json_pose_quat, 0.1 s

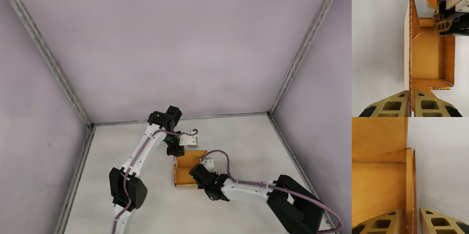R 338 -78 43, 63 -5 -77, -3 -100 4, 15. L 398 31 172, -2 -36 -93, -100 3 1, 1. Camera -41 63 884, 68 -2 -73, -7 -100 -3
{"right": {"position": [0.338, -0.078, 0.043], "rotation": [0.024, 0.942, -0.007, 0.336], "gripper": 0.015}, "left": {"position": [0.398, 0.031, 0.172], "rotation": [0.137, 0.685, -0.705, 0.126], "gripper": 0.001}}

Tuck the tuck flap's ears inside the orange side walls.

{"right": {"position": [0.330, -0.079, 0.052], "rotation": [0.023, 0.943, -0.007, 0.332]}, "left": {"gripper": 0.000}}
